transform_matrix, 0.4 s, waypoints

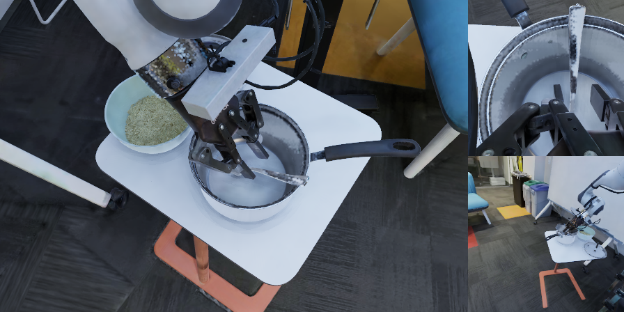R 642 -220 74, 37 54 -76, 82 -57 0, 32. Camera 886 -256 571, -46 1 -89, 3 100 0
matrix: 0.432 0.822 0.371 0.642 0.619 -0.569 0.541 -0.220 0.656 -0.004 -0.755 0.074; gripper: 0.032

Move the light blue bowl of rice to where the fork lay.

matrix: 0.586 0.760 0.280 0.579 0.714 -0.648 0.265 -0.263 0.383 0.045 -0.923 0.143
